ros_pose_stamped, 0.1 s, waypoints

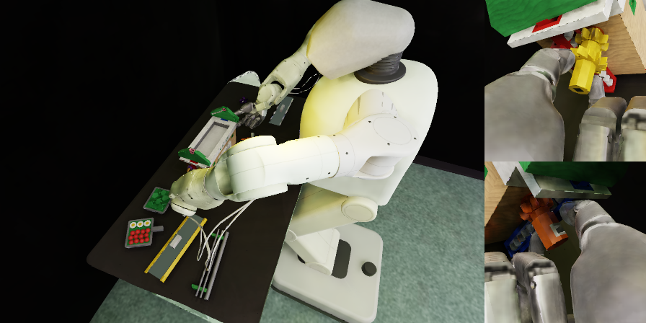R 489 -129 99, 67 73 -10, 14 1 99, 29, tips -32 -77 200, -28 -111 199, -15 -76 100, 4 -80 92, 22 -87 79. L 507 199 98, 29 -95 -12, -16 7 -98, 26, tips -33 87 194, -32 119 193, -12 79 98, 5 80 91, 24 86 80. Camera 148 690 863, 22 -61 -76, -94 -34 0
right_pose: {position: {x: 0.4893, y: -0.1291, z: 0.0993}, orientation: {x: 0.302, y: 0.677, z: 0.637, w: 0.213}}
right_gripper: {position: 0.0295}
right_thumb: {thumb_x: -0.0323, thumb_y: -0.0773, thumb_z: 0.1996}
right_index: {index_x: -0.0282, index_y: -0.1114, index_z: 0.1989}
right_middle: {middle_x: -0.0155, middle_y: -0.0758, middle_z: 0.0996}
right_ring: {ring_x: 0.0037, ring_y: -0.0802, ring_z: 0.0922}
right_little: {little_x: 0.0221, little_y: -0.0871, little_z: 0.0792}
left_pose: {position: {x: 0.5068, y: 0.1989, z: 0.0981}, orientation: {x: -0.161, y: 0.730, z: -0.663, w: 0.054}}
left_gripper: {position: 0.0263}
left_thumb: {thumb_x: -0.0334, thumb_y: 0.0867, thumb_z: 0.1941}
left_index: {index_x: -0.0318, index_y: 0.1194, index_z: 0.1931}
left_middle: {middle_x: -0.0122, middle_y: 0.0792, middle_z: 0.0977}
left_ring: {ring_x: 0.0053, ring_y: 0.0802, ring_z: 0.0913}
left_little: {little_x: 0.0245, little_y: 0.0857, little_z: 0.0805}

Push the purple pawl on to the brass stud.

right_pose: {position: {x: 0.4895, y: -0.1325, z: 0.0974}, orientation: {x: 0.305, y: 0.678, z: 0.634, w: 0.214}}
right_gripper: {position: 0.0322}
right_thumb: {thumb_x: -0.0320, thumb_y: -0.0780, thumb_z: 0.1993}
right_index: {index_x: -0.0281, index_y: -0.1110, index_z: 0.1988}
right_little: {little_x: 0.0220, little_y: -0.0873, little_z: 0.0791}
left_pose: {position: {x: 0.5075, y: 0.1990, z: 0.0989}, orientation: {x: -0.161, y: 0.730, z: -0.661, w: 0.057}}
left_gripper: {position: 0.0283}
left_thumb: {thumb_x: -0.0331, thumb_y: 0.0873, thumb_z: 0.1938}
left_index: {index_x: -0.0316, index_y: 0.1190, index_z: 0.1929}
left_middle: {middle_x: -0.0123, middle_y: 0.0793, middle_z: 0.0976}
left_ring: {ring_x: 0.0053, ring_y: 0.0803, ring_z: 0.0911}
